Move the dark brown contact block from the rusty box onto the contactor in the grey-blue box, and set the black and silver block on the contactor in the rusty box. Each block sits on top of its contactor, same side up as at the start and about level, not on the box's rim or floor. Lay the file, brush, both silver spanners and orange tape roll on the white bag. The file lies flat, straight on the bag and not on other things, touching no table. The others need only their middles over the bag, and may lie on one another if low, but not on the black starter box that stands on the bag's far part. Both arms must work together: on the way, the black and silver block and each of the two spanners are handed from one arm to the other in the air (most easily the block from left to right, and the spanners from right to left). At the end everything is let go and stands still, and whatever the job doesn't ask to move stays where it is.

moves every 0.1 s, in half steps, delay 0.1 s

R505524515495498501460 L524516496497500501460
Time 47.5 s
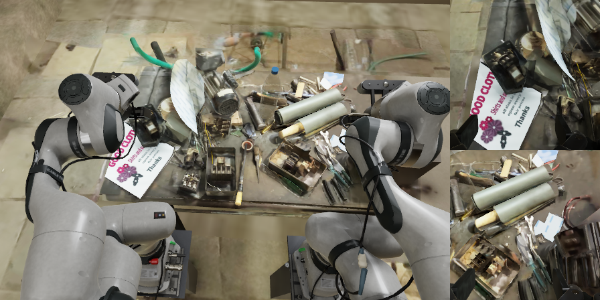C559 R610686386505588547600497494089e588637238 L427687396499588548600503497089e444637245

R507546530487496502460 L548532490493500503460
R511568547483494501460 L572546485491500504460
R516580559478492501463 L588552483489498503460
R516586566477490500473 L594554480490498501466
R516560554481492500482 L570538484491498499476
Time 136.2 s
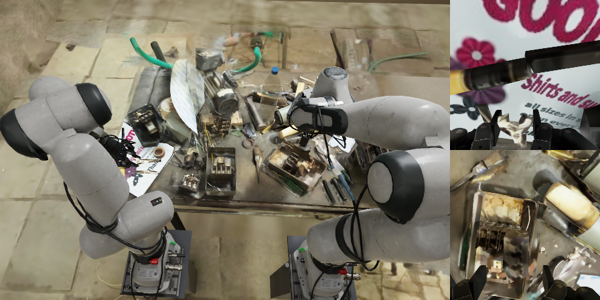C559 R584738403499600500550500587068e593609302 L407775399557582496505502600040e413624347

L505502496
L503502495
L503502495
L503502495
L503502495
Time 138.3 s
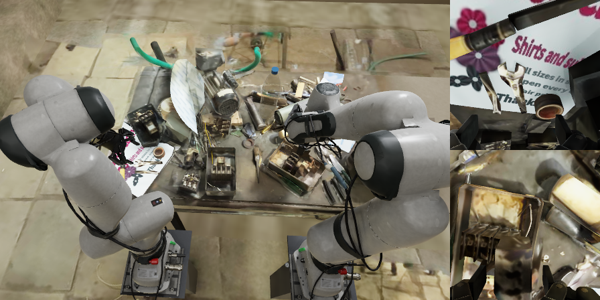C559 R585753403501600501549499587068e591610313 L410761400555583494517496599089e420617337

R495506504 L556482469501554510500
R495504504 L557484467503556511500
R495504504 L556484466505556510500
R495504504 L553486467505556510500
R495504504 L549486469507554511500
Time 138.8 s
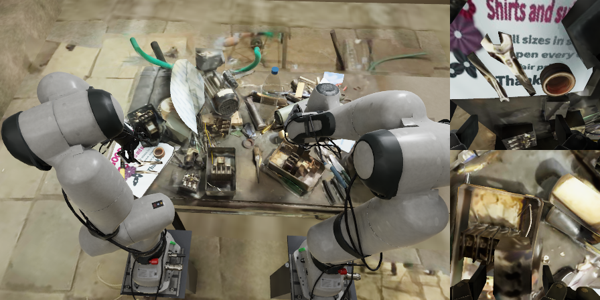C559 R585753403501600501549499587068e590610314 L422759397547586480547495588089e425615335

R495504504 L547488470509554512500
R497504505 L545488471510554511500
R498502503 L545488471510554511500
R498502503 L544488473511554509500
R500500504 L544490473513556510500
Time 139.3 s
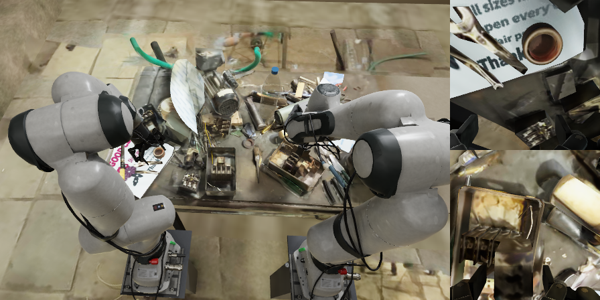C559 R584754403499600501550500587068e590610315 L434758393536589471573492568089e431613332

R500498504 L543490475513556510500
R500498504 L543490475513556510500
R500498504 L545488476512554507500
R500498504 L544488478513554506500
R500498504 L544488478513554506500
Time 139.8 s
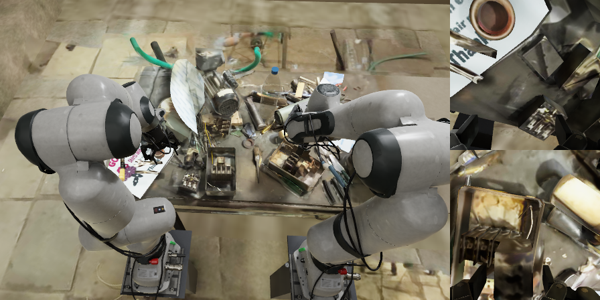C559 R584754403499600501550500587068e590610315 L445758390525592468591489540089e436611328

R500498504 L541488478513556506500
R498498503 L541488478513556506500
L543488479514556504500
L542490481512554503500
L539490482512550503500
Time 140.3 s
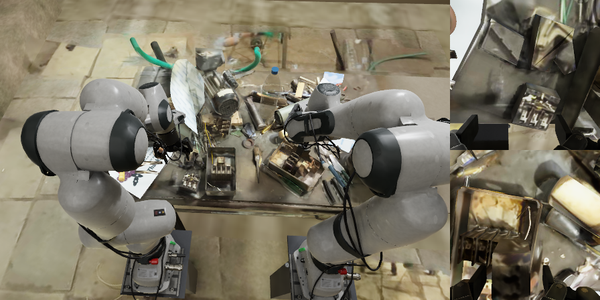C559 R584754404499600501550500587068e590610315 L456757387515594469599486508089e441610323

L524490487510540503500
L517492487508538502500
L511494490508534502500
L507496492508530502500
L504498493507524504500
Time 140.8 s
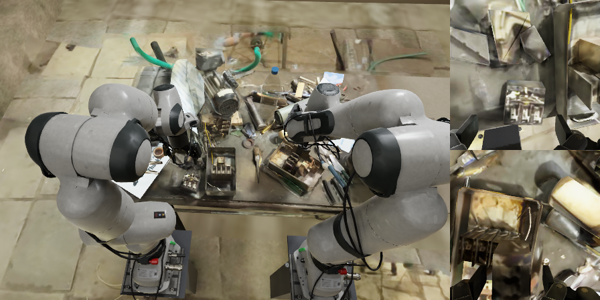C559 R584754404499600501550500587068e590610315 L464756385510595471597484483089e443610320

L502500492505518503500
L502502492504514505500
L501506491504510505500
L500508493502508504500
L497506493501506505500
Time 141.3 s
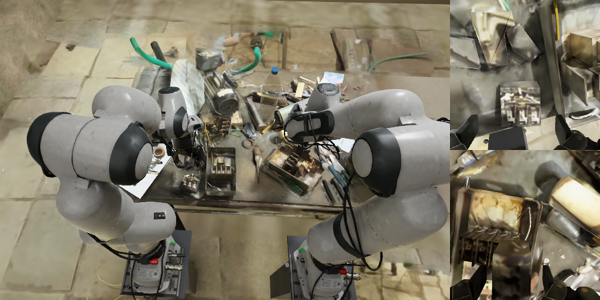C559 R584754404499600501550500587068e590610315 L466757384508596472596484475089e444610319

L495504497501504505500
L494502499
L494502499
L494500499
L494500499
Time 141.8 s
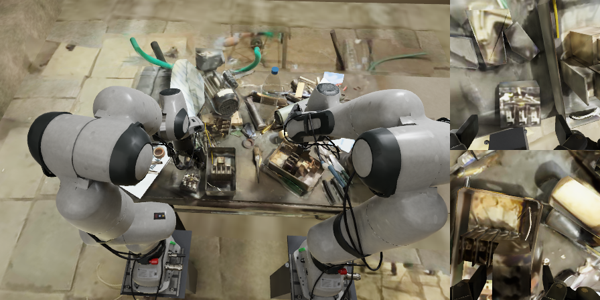C559 R584754403499600501550500587068e590610315 L466758383508596472595485474089e444610319

L495500501
L495500501
L495500501
L496500500
L496500500
L496500500
L495500501
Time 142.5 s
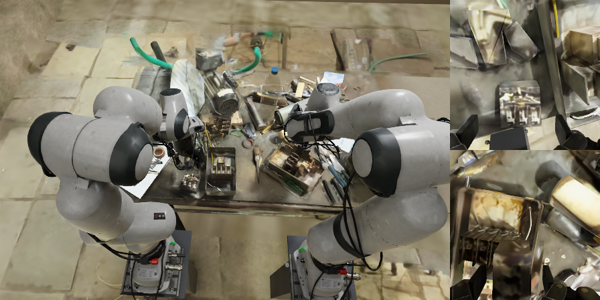C559 R584754403499600500550500587068e590610315 L466758383508596472595485474089e444610319

L495500501
L496500500
hold
hold
hold
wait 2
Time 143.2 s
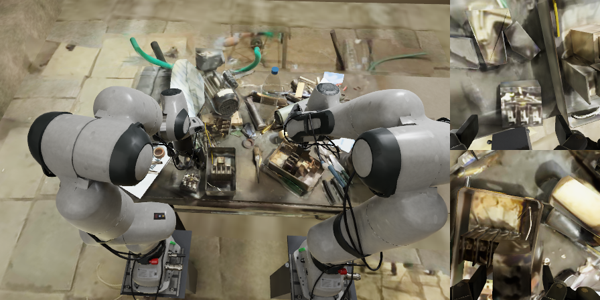C559 R584754403499600500550500587068e590610315 L466758383506596472595486472089e444610319

hold
hold
hold
hold
hold
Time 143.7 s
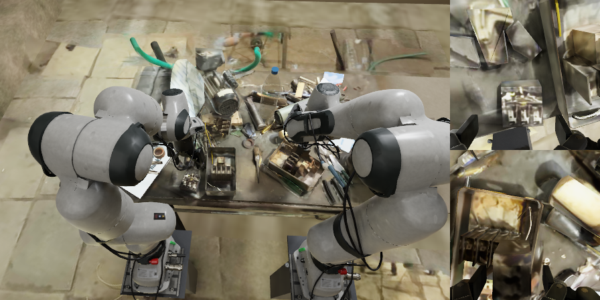C559 R584754403499600500550500587068e590610315 L466758383505596472595487473089e444610319

R500500500500500500460
R500500500500500500460
R500500500500500500460
R500500500500500500460
R500500500500500500460
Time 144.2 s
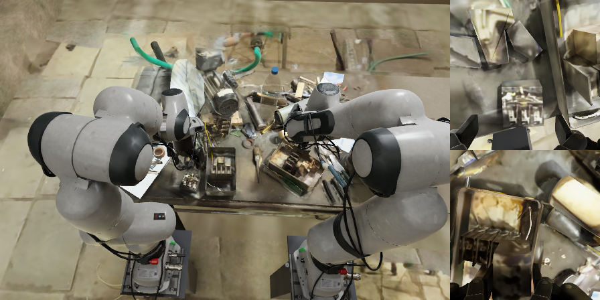C559 R584754403499600500550500587044e590610315 L466758383505596472595487473089e444610319

R500500500500500500460
R500500500500500500460
R500500500500500500460
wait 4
R498472499 L503524495
R496442500 L508550491500502500500
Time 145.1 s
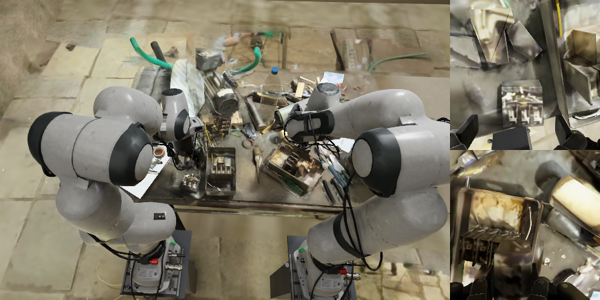C559 R584754403499600500550500587041e590610314 L466758383505596473595487473089e444610320

R483430497500512500490 L511578481
R471424494503522499490 L515598476
R473440491503520499490 L515584479
R466460486504528498490 L515572483
R463474484504538498490 L514560488
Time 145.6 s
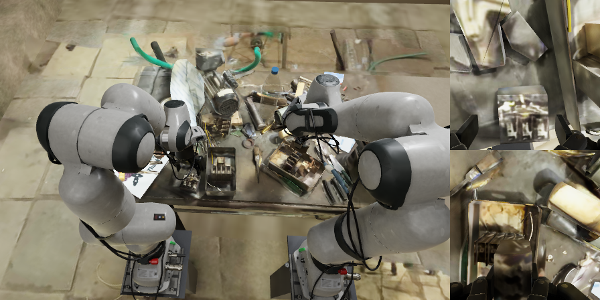C559 R580745403499600499558502581041e591609309 L466769380505596474595488472089e444612327

R455484482502546497490 L512548491
R450490479501550498490 L511540493
R446492477501550498490 L510528495
R445492476503552499490 L511518497
R443492475503552499490 L510512499
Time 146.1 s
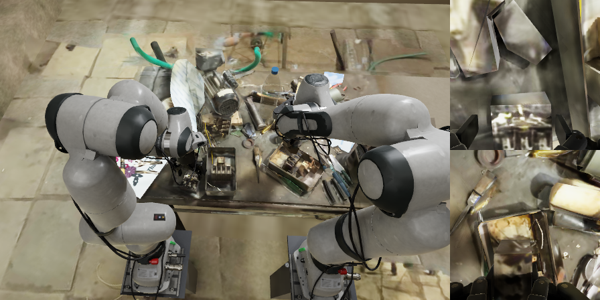C559 R571744402500600499579501561041e590609307 L466776378505596473595487472089e443614335

R443492475503554499490 L509508501
R443492475502554501490 L509508501
R446492474502554501490 L509508501
R447492475503554499490 L509508501
R447492475503554499490 L509508501
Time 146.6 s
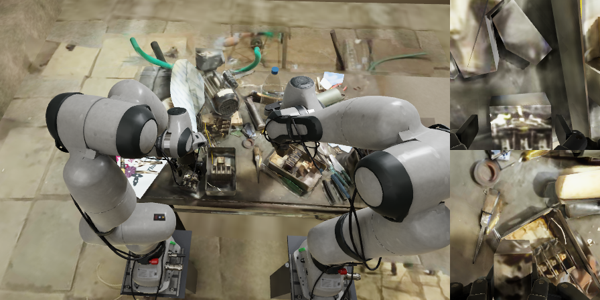C559 R560744399500600499595500531041e588609307 L467776378505596473595487472089e443614335

R446492477503554499490 L509508501
R445492478504554500490 L509506501
R447490479504554500490 L506506501
R446490481504554500490 L504502505
R444490485504552500490 L501502505
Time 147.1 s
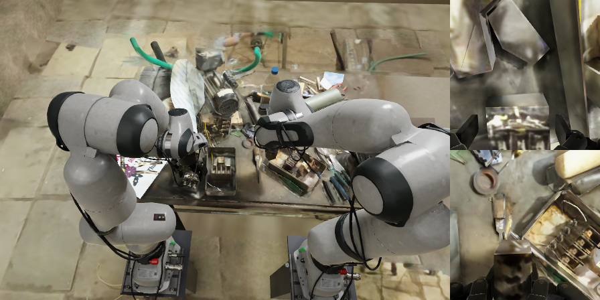C559 R549744395501600499600499497041e586609306 L467777378505596473595487472089e443614336

R445490487504552500490 L503500507
R443492489504554500490 L503500507
R442492491503554502490 L503500507
R441494490503554502490 L503500507
R440496491502554501490 L501500505
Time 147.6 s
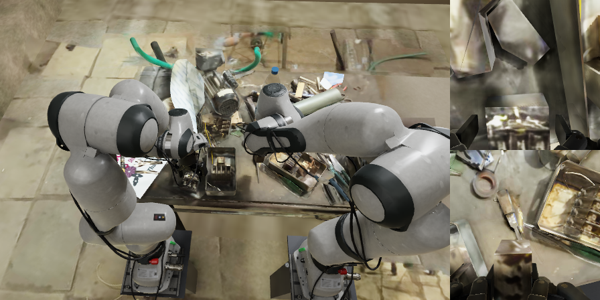C559 R538743391501600499593499464041e584609305 L467777378505596473595487472089e443614336

R440498491502554501490 L501500505
R439500493502554501490 L501500505
R439502493502554501490
R439504493502554501490
R437504492502554501490
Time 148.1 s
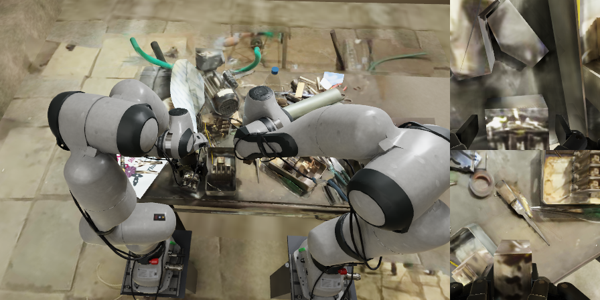C559 R527742389501600500575499434041e582609305 L468777378505596473595487472089e443614336

R436504494502554501490
R438504495502554501490
R437502496502552501490
R438504498500552500490
R438504498501552498490
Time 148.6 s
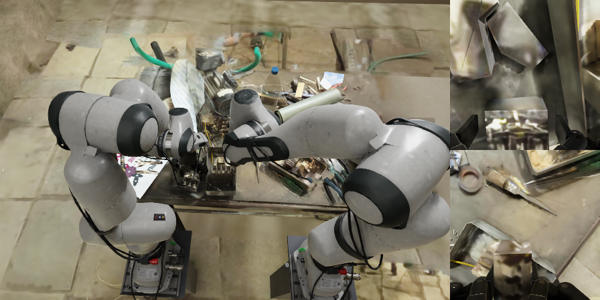C559 R516742385500600500549499413041e579610308 L468777379505596473595487472089e443615337

R441504497501552498490
R441504497501552498490
R445506497501552498490
R450510498502552497490
R458524500502542497490
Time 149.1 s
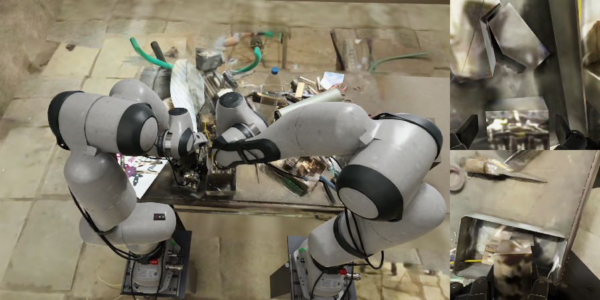C559 R505742383500600499516499401041e576611311 L468777379505596473595487473089e443615337

R464536501502532497490
R470540503501522498490
R476540509502512501490
R483536513503506502490
R486530515
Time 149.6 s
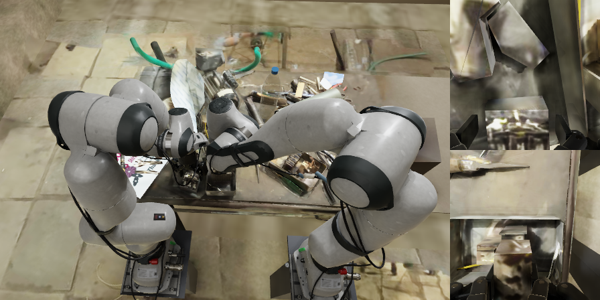C559 R500747381502600498498498400041e574612317 L468777378505596472595487473089e443615337

R489526514
R489524514505498503490
R492522514505498503490
R492522514506498501490
R494518513506498501490
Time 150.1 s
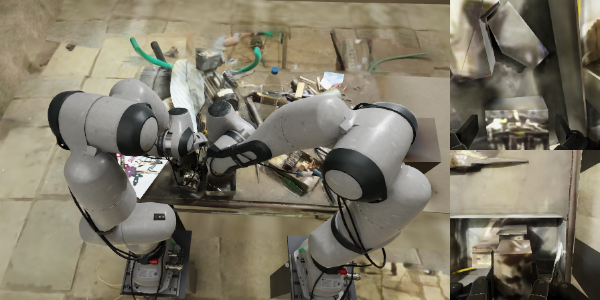C559 R500752381502600497497497400041e572613320 L468777378505596472595487473089e443615337

R494514513506498501490
R494508513505498503490
R493504515505498503490
R493502515505498503490
R493502515505498503490
